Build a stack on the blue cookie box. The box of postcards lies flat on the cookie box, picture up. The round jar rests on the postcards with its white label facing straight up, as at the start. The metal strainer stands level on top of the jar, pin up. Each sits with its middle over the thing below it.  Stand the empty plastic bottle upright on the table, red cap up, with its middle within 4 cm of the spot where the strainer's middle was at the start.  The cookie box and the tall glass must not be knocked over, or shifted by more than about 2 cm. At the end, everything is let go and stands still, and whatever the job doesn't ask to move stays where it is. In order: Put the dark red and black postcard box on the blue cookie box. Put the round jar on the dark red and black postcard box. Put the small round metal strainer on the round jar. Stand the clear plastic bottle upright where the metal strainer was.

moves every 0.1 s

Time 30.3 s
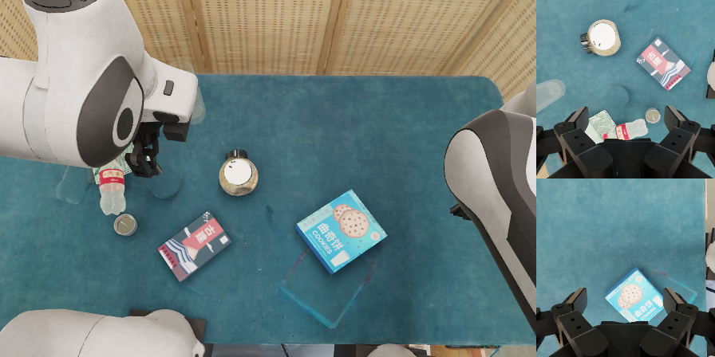C569 R578648302500600500483500401085e561562185 L453646320499600502487502401085e437563201

R488506499500499500465 L491505492500500500465
R476512498499499501465 L483509484500500500465
R455523497499497501469 L467515469500500500469
R438533495498497502478 L453520457500501500479
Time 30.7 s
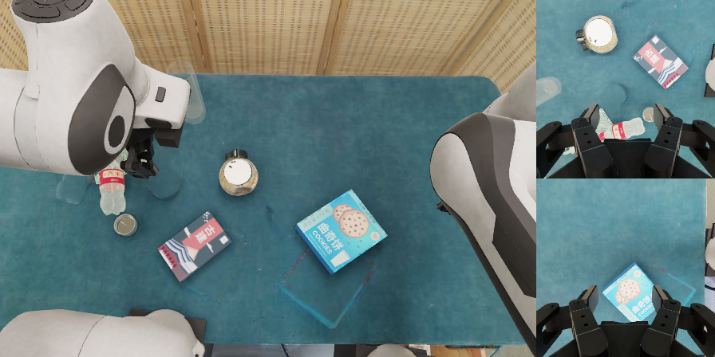C569 R572650302499600499486499401056e561562186 L448648317499600502488501401057e437565197

R426540493498496502489 L443524445499499500489
R421544492497495503500 L439527438498496499500
R419545492497495503500 L445536435496493498500
R420545493496494504500 L452544436495491496500
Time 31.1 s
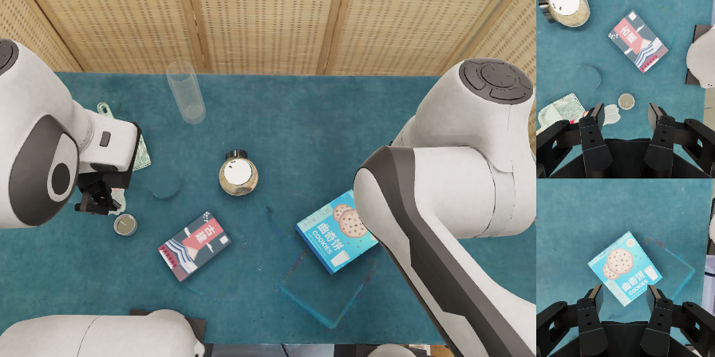C569 R548660300496600496493496400050e563560190 L431656301501600497494497400050e439574185

R420544493495494504500 L471560446493489495500
R420544494495494504500 L487571456490488494500
R444533496496496503500 L497556471494492497500
R442533497496496503500 L510561485495491497500e307607495
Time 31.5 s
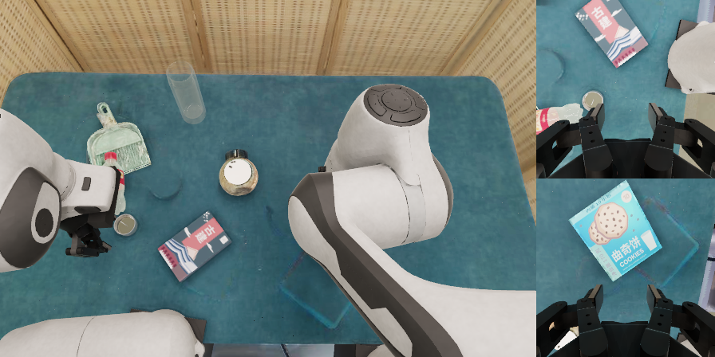C569 R527671297494599492502492400050e563557200 L423673287506599488505488401050e435581180

R437533499495496503500 L524566496496490496500e278659511
R425537499495495504500 L535574502497490494500e291682525
R416541497494494504500 L543585505497489493500e323676537
R413545497493494504500 L542585507498491493500e365661541
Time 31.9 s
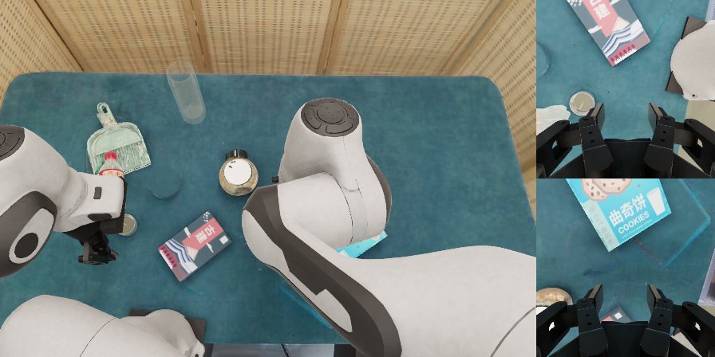C569 R507680296492599488509489401050e559555214 L423684286507599485511485402050e398602179

R413548497493495503500 L541580507498493493500e405636539
R419549498494496503500 L537561506499495494500e440604531
R426550499494497503500 L530538504500497496500e468572520
R448547502496498501500 L518516502501498498500
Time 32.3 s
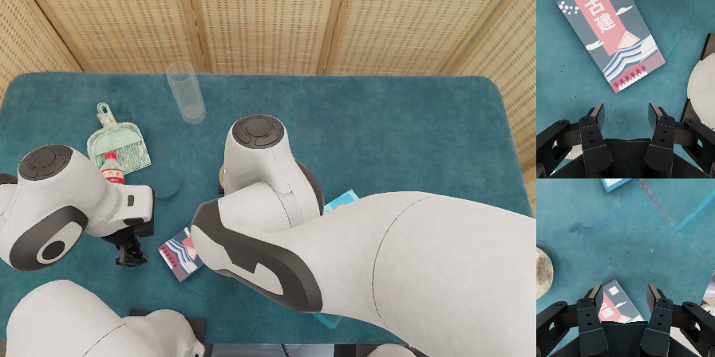C569 R485692294489598483515485402050e552557234 L433702287513598483514481403050e378629188

R466544504497500501500 L505503502
R482532504 Le502507497
R490519504 Le502499497
R494509503 L499501499e502495498
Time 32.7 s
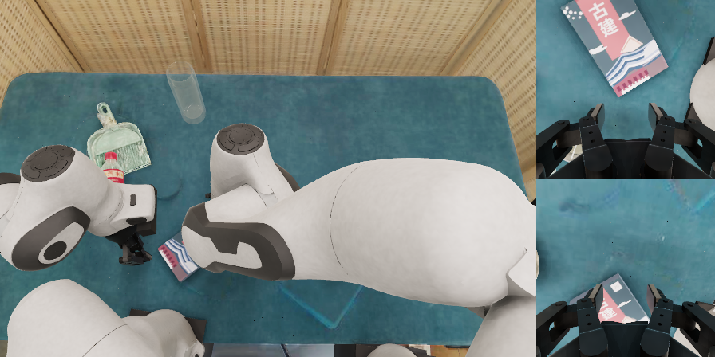C569 R479701294488597480516482403050e547561246 L433702288513598485514483403050e377635188

R496503503 L500502498e502493498
R498502503 L501502498
R499502502 L501502498
R499503501 L502501498e501493499
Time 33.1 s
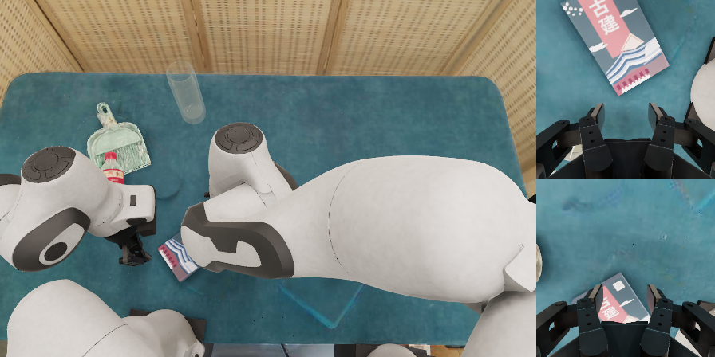C569 R479701295489597481515483403050e547561246 L433702288513598485516483403050e377635188

R499503500 L502500499e501492499
R499503500 L502499499
R499502499 L502499499
L502499499e500492500
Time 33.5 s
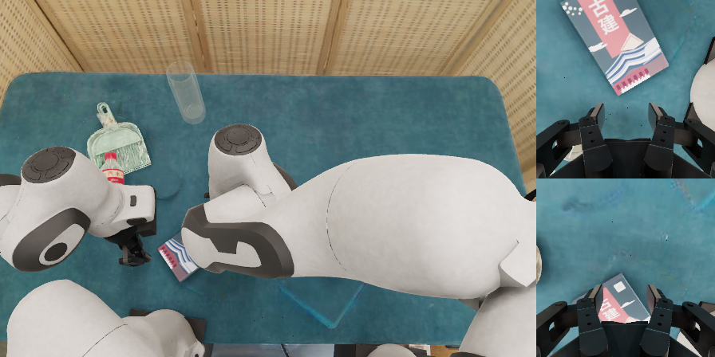C569 R479702295489598481515483403050e547561247 L433702288513598485516483403050e377635188

L502499500e500491500
L502500500e500489500
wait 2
Le500488500
R501510500498500501500 L502508501499500500500
R501520501496500502500 L502516502498500500500
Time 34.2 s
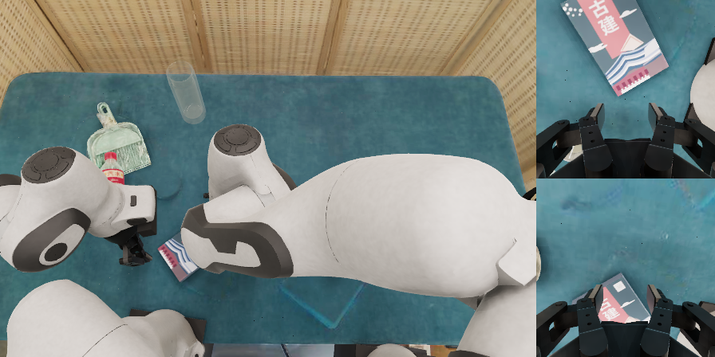C569 R479703295489597481515482403050e547562248 L433703288513598485516483403050e377635188

R501531501496500502500 L502529501e489468518
R501538502497500502500 L500538501497500500500e487463522
R502535503498500502500 L495536501497500501500
R502528504 L491531500497500502500
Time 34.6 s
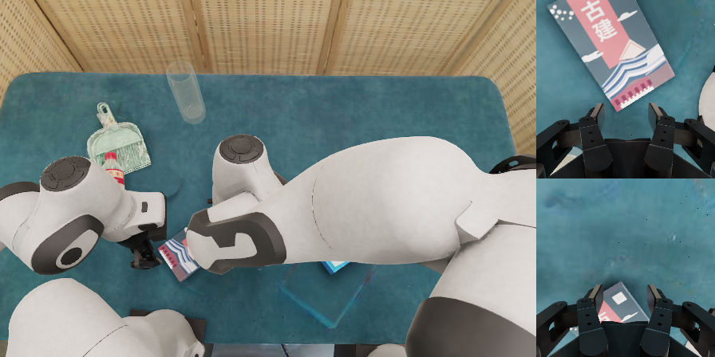C569 R478712294487597479513480403050e545565255 L437711287515597484514481403050e376631190

R502519505 L488522503498499503500
R502512506 L489517505498499502500e491480517
R502506506 L489512506e492483515
R503503505 L489509507
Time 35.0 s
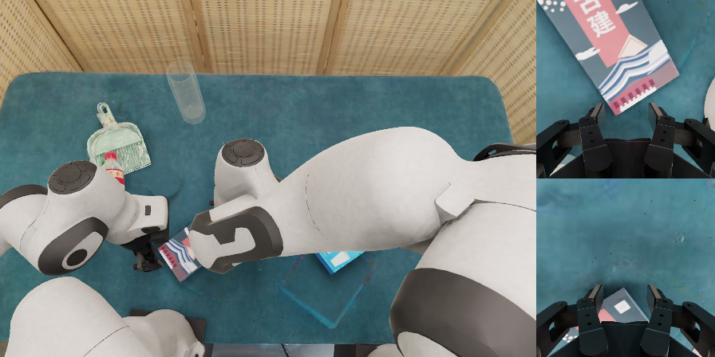C569 R478715294487597478513480403050e543567258 L436715286515597482514480403050e374627193

R503502505 L489507507
R504502504 L490506506
R504502504 L490505506
R504502504 L490505506
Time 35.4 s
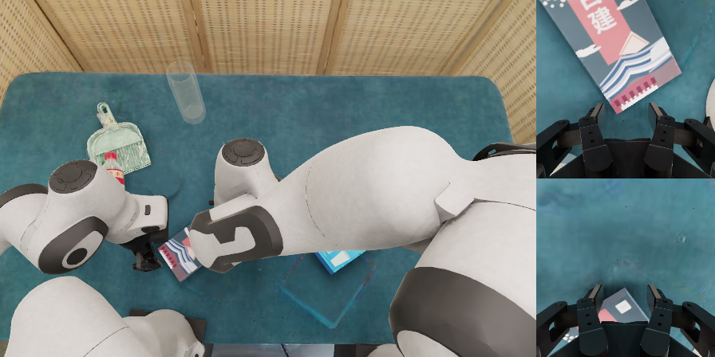C569 R478715294487597478513480403050e543568259 L435715287514597482514480403050e374626194

R503502503 L491505506
R502501502 L494504504
L498502502
hold
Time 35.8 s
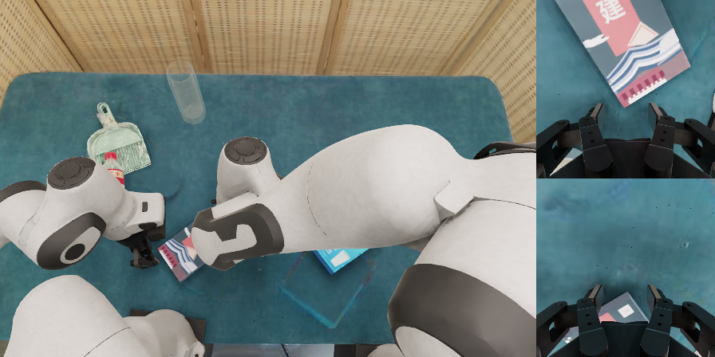C569 R479716295487597478515480403050e543568259 L433716288513597481515479403050e373625196

hold
hold
hold
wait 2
R500501500499500500464 L501501499501500500464
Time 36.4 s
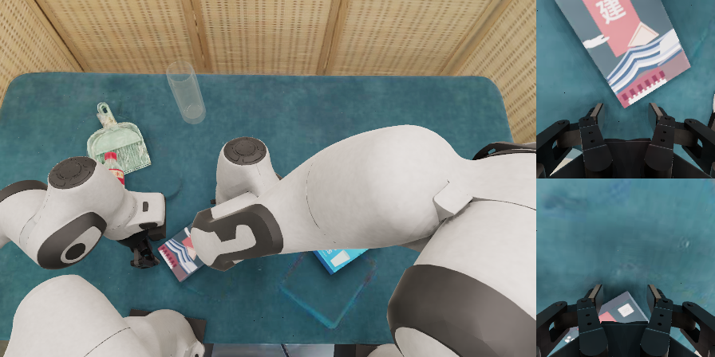C569 R479716295487597478515480403048e543568259 L433716288513597481515479403048e372624196

R500503500499500500464 L501502499501500500464
R498504499499500500468 L503503499501499500468
R496504498499500500477 L505502500500499500477
R493505496499500500487 L508502498499500500487
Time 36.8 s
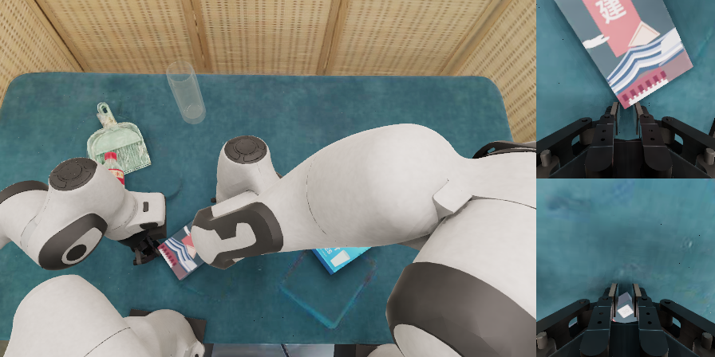C569 R479716296487597479515481403015e543568259 L433717289512598483516481403015e372625196

R489504494 L512502498
R486502493 L515499497
R485500493 L517497498
R485493492 L517490498
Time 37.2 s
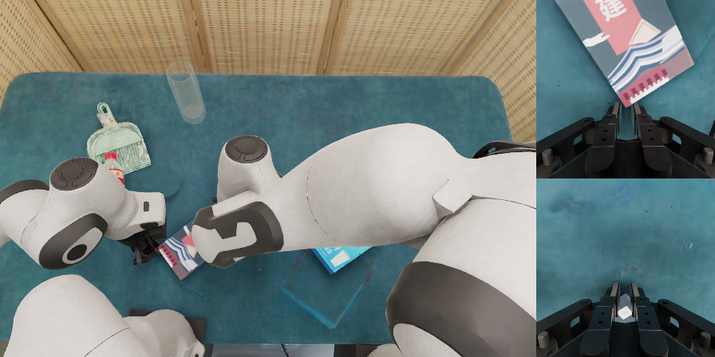C569 R479716296487597479514481403014e543568259 L433717289511598483516481403014e372624197

R485486492 L517483498e498495505
R492475492499501500500 L523473499499502497500e497495507
R499465492 L530465499499503496500
R514459492499504500500 L545463501499505496500
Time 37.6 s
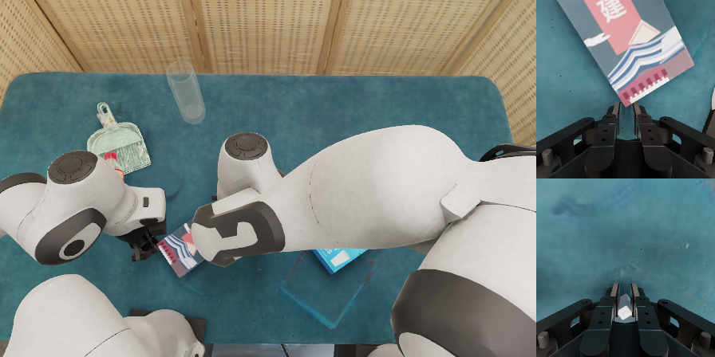C569 R480713297487597478514480403014e545566257 L434712290510598483515482403014e371622199

R528456491499506501500 L558464502499506495500
R540460489500508501500 L570468503498508495500
R547464487500508501500 L576471504498510494500e471501579
R549470485500509501500 L579475506498510493500e474500590
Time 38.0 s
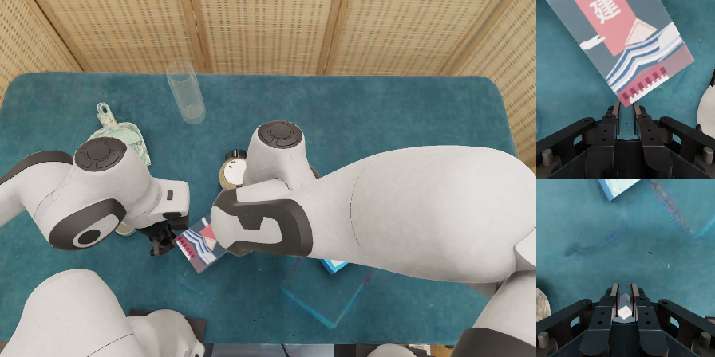C569 R494705298485597479506480402014e550560246 L447705292508598482508482402014e366619213

R549473484500509500500 L578477509498510493500
R548477484500509500500 L577480511499510492500
R547478484500509501500 L577481512498510492500
R546480485500510501500 L577482512498510492500
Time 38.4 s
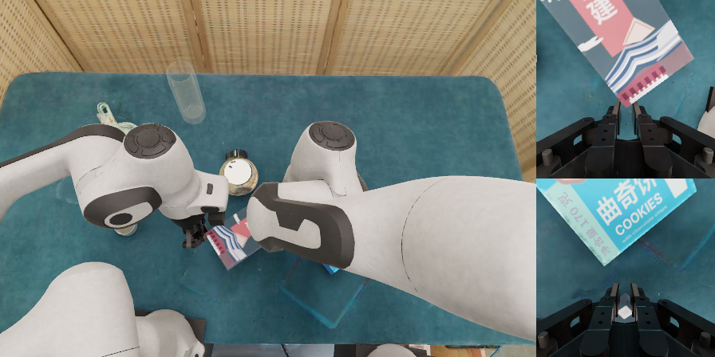C569 R511702297484597481496480402014e555557236 L465702295508598481497481402014e363619240

R546481485500510501500 L577483512498510492500
R546483486500510502500 L577484512498509492500
R545484486499509502500 L577485511497509492500
R545486487499509502500 L578487510496508492500e537495586
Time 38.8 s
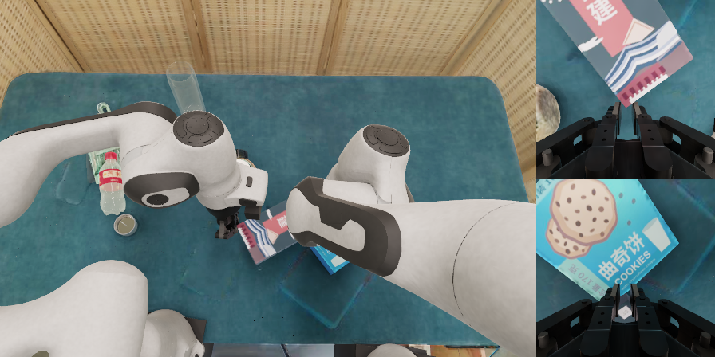C569 R529700296482597484485481403014e559555227 L482700299508598482487483402014e368617266

R545487488499508502500 L578488509496508492500e543495582
R545489490499507502500 L578490509495507493500
R545490491499506501500 L578491508495506493500
R545493492499505501500 L579494507495505493500
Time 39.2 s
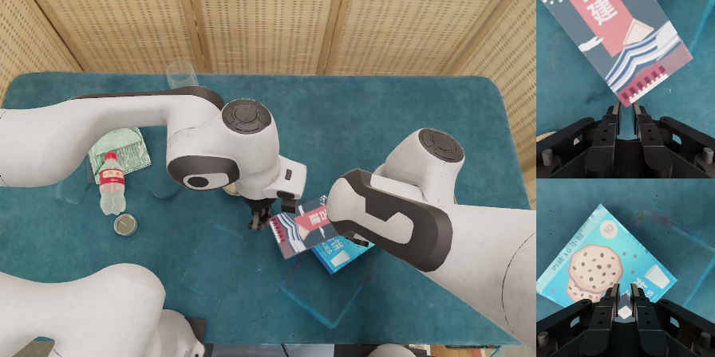C569 R546699295480597486476481405014e562554223 L500699303508598481478483404014e380616286

R545495493499503501500 L579495505495504494500
R540500493 L573500503495502494500e555502552
R535504494 L567503501495500495500e552503544
R518511494 L550509499496499495500
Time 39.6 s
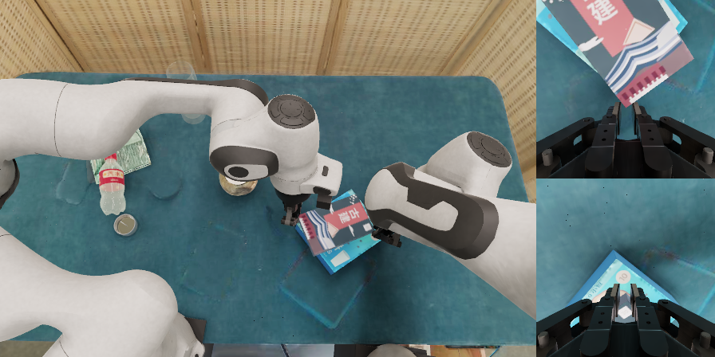C569 R561700296479597488473482405014e564554223 L515702305508597479475482405014e393616300

R504518494497498501500 L536513498496499495500
R494518495497498500500 L526510498497499495500
R490516495497498500500 L521507498497498494500
R490513496 L518503499498498495500
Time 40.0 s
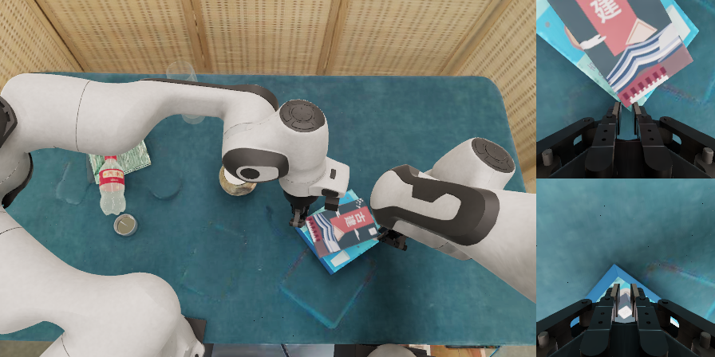C569 R564704294480597486473481406014e565555228 L518706305508597478475480405014e398616304

R491510498 L516502499498499495500
R495507497 L512501500498499495500
R499505496 L507501501498499495500
R505502494 L501498503498499495500
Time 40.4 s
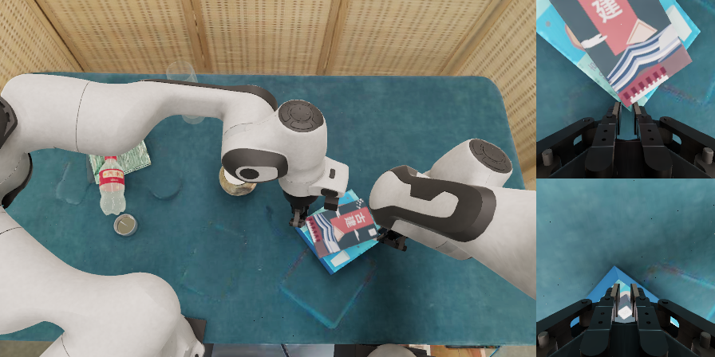C569 R564705294480597486474481405014e565555229 L518707305509597477475480405014e397616303

R510499493 L496495504498499495500
R515494492 L490489504499500496500
R518488490 L486484503499501497500
R516488490 L488484500499502497500
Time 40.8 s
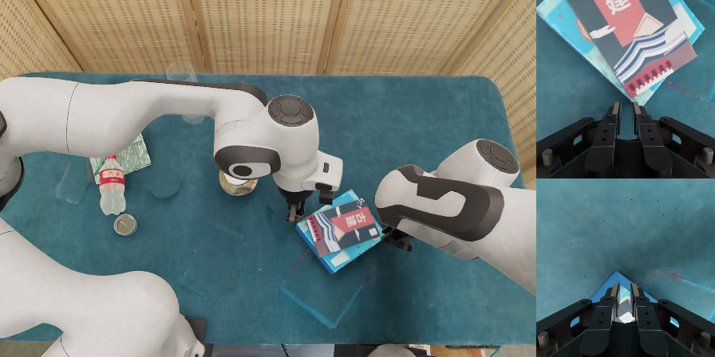C569 R567705294480597486474481405014e566555229 L516706308512597478477481404014e395616301

R510489490 L492486497498502498500
R505491491 L495490494497503499500
R502492491 L498493493497503499500
R502494491 L498493492497503500500
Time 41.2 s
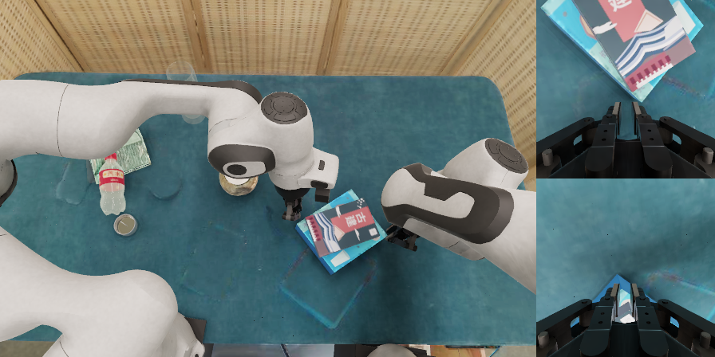C569 R569704294480597486474481405014e566555227 L515704308513597479477482404014e393616300

R502494491 L498493493497503500500
R502495492 L498494494497502500500
R502496494 L497496497
R501498496 L498498498
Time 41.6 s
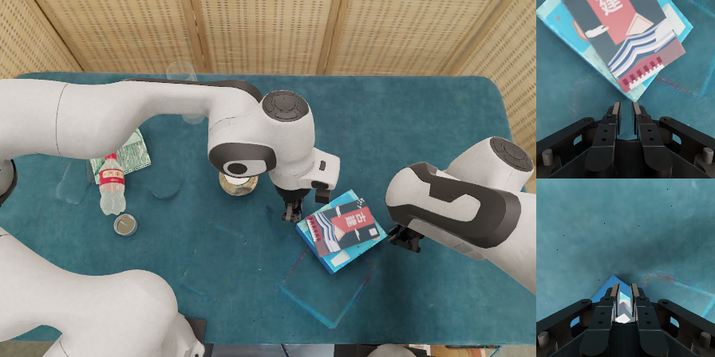C569 R570702293479597485475480405014e566555225 L515703306512596477475480405014e393616299

R500500497
R499501497
R499501498
hold
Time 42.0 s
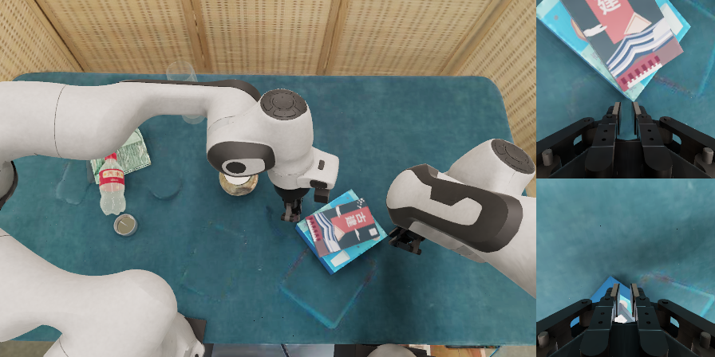C569 R570702292479597485475479406014e565554224 L515703306513596476475479405014e392617299

hold
hold
hold
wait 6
R504488501501500500540 L495489503501502500540
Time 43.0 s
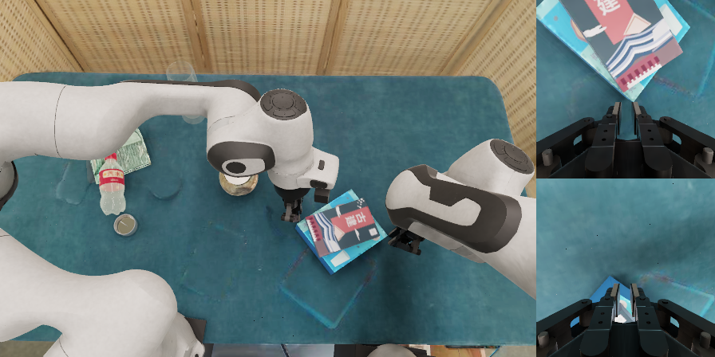C569 R570702292479597485475479405015e565554223 L515702306513596476475479405015e391617299

R508476500501500500540 L491478505501504500540
R529469498500500500540 L480472517503513500540
R547466497500501501540 L469471529504521500540
R562474497500501501540 L462479539505529500540
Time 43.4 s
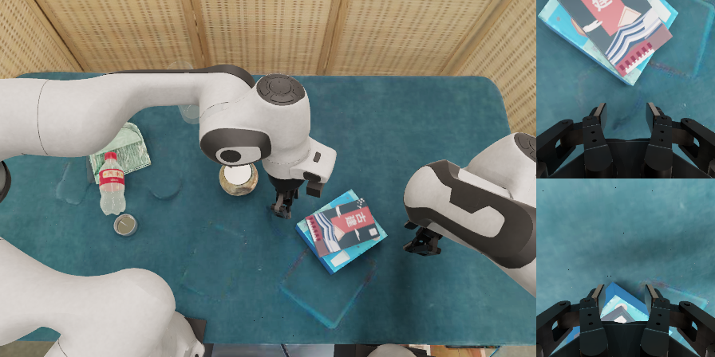C569 R578695291481597486475481405050e564554217 L510695311509597478462483409050e389615296

R569483497500501502534 L460485544506534499535
R559491498499500502525 L462491544506537499526
R547495499498500502516 L465493542506539498517e491496490
R527498501497499502507 L467494542506540497508e491498490
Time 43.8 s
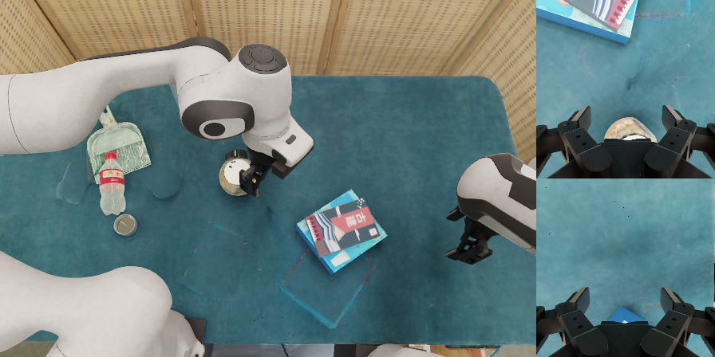C569 R595691290481597488473483405080e565555215 L498692323503598481431488429080e385614292

R513501502497499502500 L467495544507541497500
R505503502497498503500 L464496547508541496500
R502503501497498503500 L463496549508540496500
R502503501497499502500 L463499548506536495500
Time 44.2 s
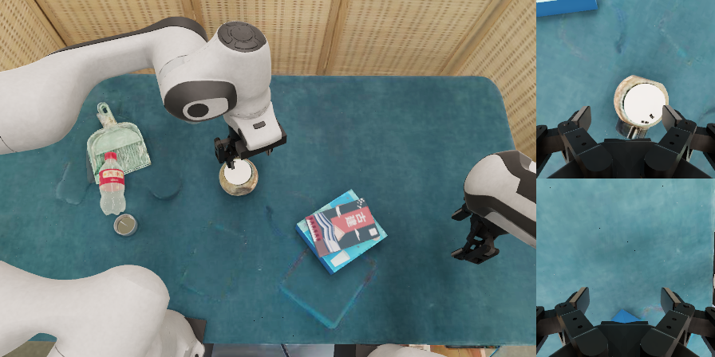C569 R597691290481597487474482405080e566554217 L487690336500599487408495462080e382614289

R502502502498499502500 L464502547505532495500
R502502502 L475512534503523496500
R501502502 L486522522502516496500
L496522510501509497500
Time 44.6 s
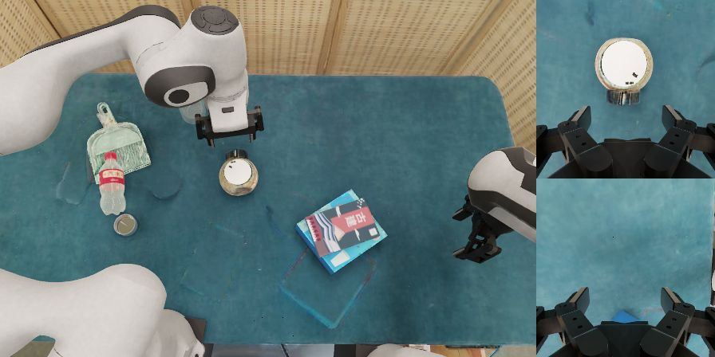C569 R598691290479597486474480405080e567554218 L478692346500600490401498484080e379616286

L502518504500505498500e499511503
L505510504501503498500e501506503
L505506505
L505505506
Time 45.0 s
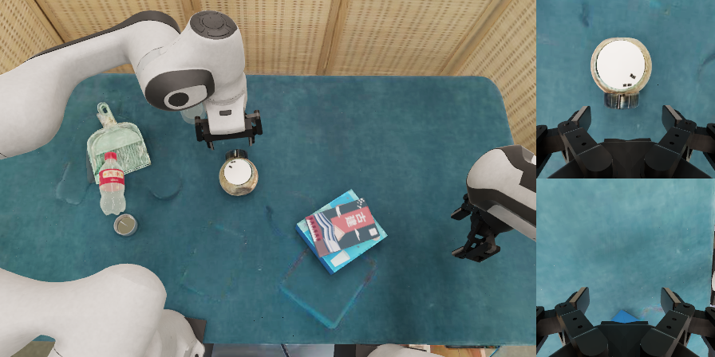C569 R598692291479597485475480405080e568554219 L478694345500599489401499487080e378618286

L505505506
L505505505
L504504503
L502503502
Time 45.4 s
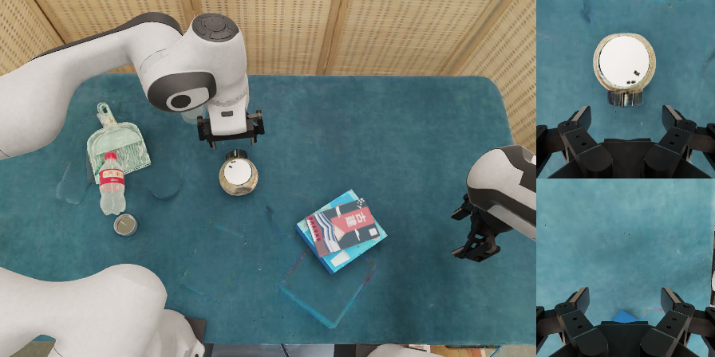C569 R598692291479597485475480405080e568554219 L479695346501600491401500488080e379618287

hold
hold
hold
hold
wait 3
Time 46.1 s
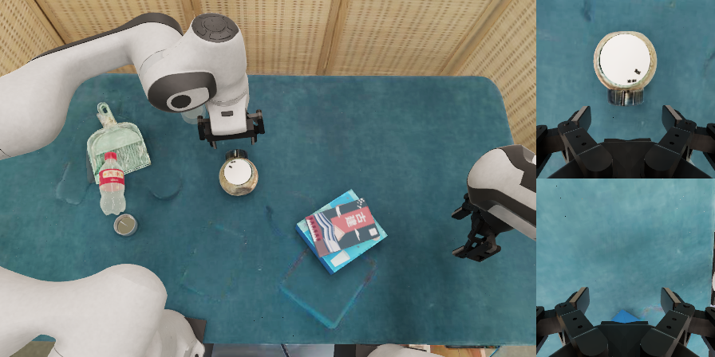C569 R598691291479597485475480405080e568554219 L479695347501600491401500488080e379619287

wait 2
R499500498
L501512498
L501523498
L502537496
L503545494
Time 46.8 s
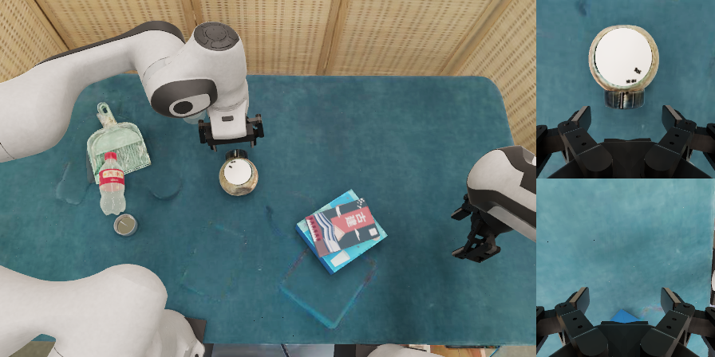C569 R597691290479597485475480405080e567554218 L479702347501600491401500488080e379620287

L504540493
L504531493
L504518495e502501502
L503510497e502496501
